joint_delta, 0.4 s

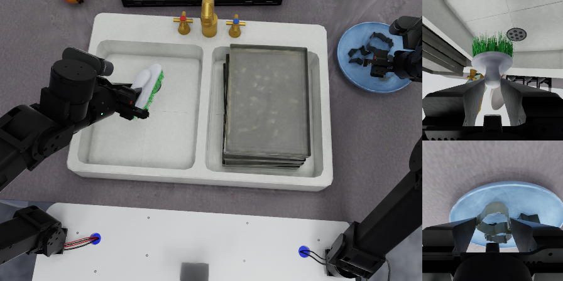R joints -21 113 80 -28 -6 -13, 458 -437 41, 45 -4 -89, 6 100 -1, 52. L joints -27 63 45 -22 4 -11, 296 144 159, 64 -40 -66, 37 91 -19, 23. Camera -14 -32 816, 31 2 -95, 7 -100 1

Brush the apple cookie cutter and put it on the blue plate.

R499519482540500511460 L482510499508423589477
